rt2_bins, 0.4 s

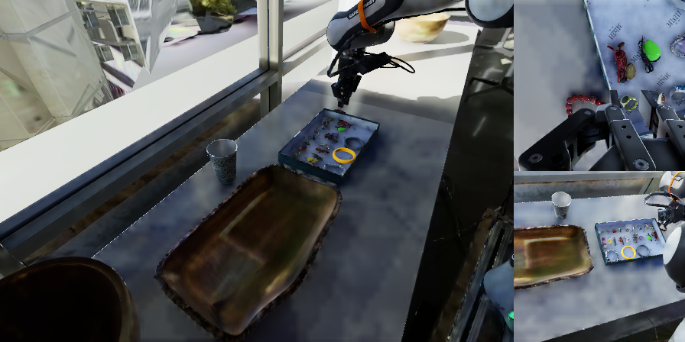R 628 -304 90, -2 -1 -100, 15 99 -1, 25. Camera 203 568 574, 54 -53 -66, -72 -69 -4

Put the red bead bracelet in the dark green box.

0 142 112 126 128 127 185 182
